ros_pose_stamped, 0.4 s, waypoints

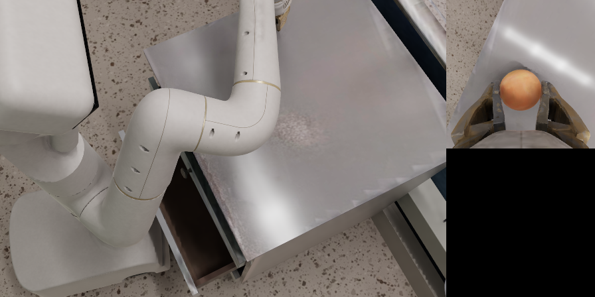R 558 263 46, 11 15 -98, 66 -75 -4, 57. Camera 264 -400 1003, 9 34 -94, 97 -25 0
pose: {position: {x: 0.5577, y: 0.2626, z: 0.0458}, orientation: {x: -0.932, y: -0.349, z: -0.079, w: 0.052}}
gripper: {position: 0.0570}

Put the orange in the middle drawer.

pose: {position: {x: 0.5433, y: 0.2456, z: 0.0794}, orientation: {x: -0.932, y: -0.350, z: -0.083, w: 0.054}}
gripper: {position: 0.0166}
